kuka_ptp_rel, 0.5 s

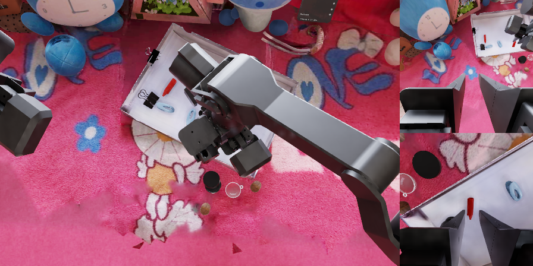R joints -16 127 100 -62 0 -78, 282 -64 30, 0 1 -100, 81 59 0, 21. L joints 34 80 84 -69 0 1, 270 221 243, 37 -22 -90, -53 -85 -1, 21. Camera 111 -28 698, 24 2 -97, 6 -100 0

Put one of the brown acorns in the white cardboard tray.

R: PTP_REL {A1 5.63, A2 -6.97, A3 -0.77, A4 -6.22, A5 0.04, A6 -10.43}
R: GRIP(33.7)
L: GRIP(21.6)
